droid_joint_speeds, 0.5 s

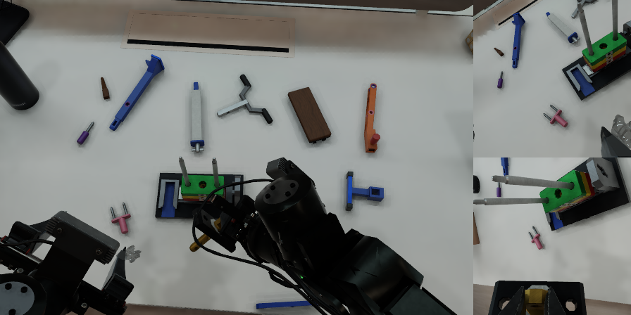R joints 43 92 75 -29 -6 70, 318 16 193, 42 55 -72, -27 -68 -68, 16. L joints -33 49 44 -29 -20 12, 278 199 216, 82 -14 -55, -38 -86 -35, 88. Camera 149 0 765, 42 2 -91, 5 -100 0

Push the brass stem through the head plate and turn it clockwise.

[0.41, 0.52, 0.66, -0.18, 1.23, -0.75, 1.00, 1.05, -0.10, -0.02, -0.04, 0.84, -0.15, 0.00]
